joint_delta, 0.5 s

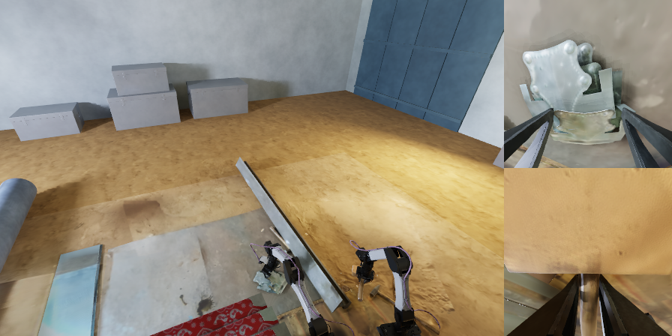R joints 4 120 66 -38 -1 37, 337 -208 84, -2 1 -100, -55 -84 0, 25. L joints 14 162 139 -65 -6 -33, 509 376 55, 1 11 -99, 74 -67 -7, 89. Camera -596 656 1599, 84 -12 -52, -14 -99 0

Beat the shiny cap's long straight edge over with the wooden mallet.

R500500500500500500475 L502519512490500497501
